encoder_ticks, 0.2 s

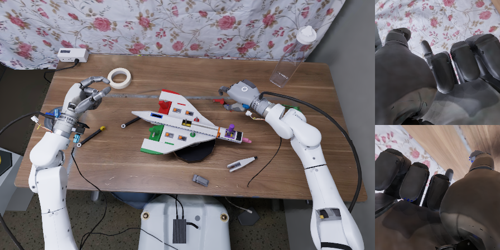R joints -34 -40 -18 -87 -51 31 16, 643 -149 161, 31 28 -91, -85 -35 -40, 38, tips -41 -144 234, -38 -193 236, -13 -144 135, 8 -147 132, 28 -154 129. L joints 60 16 -21 -112 -17 15 -28, 572 267 344, 31 -95 0, 92 31 -24, 23, tips -59 149 224, -58 180 224, -25 147 126, -5 154 128, 13 161 121. Camera 149 4 947, 43 0 -90, 2 -100 1
1663,1588,1848,1062,1471,2405,2235,38,-41,-144,234,-38,-193,236,-13,-144,135,8,-147,132,28,-154,129,2731,2226,1805,775,1859,2218,1725,23,-59,149,224,-58,180,224,-25,147,126,-5,154,128,13,161,121

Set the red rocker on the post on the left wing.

1716,1574,1778,1099,1280,2440,2115,37,-41,-144,234,-38,-193,236,-13,-144,135,8,-147,132,28,-154,129,2730,2218,1784,774,1847,2237,1736,25,-58,150,224,-58,180,224,-25,147,126,-5,154,128,13,161,121
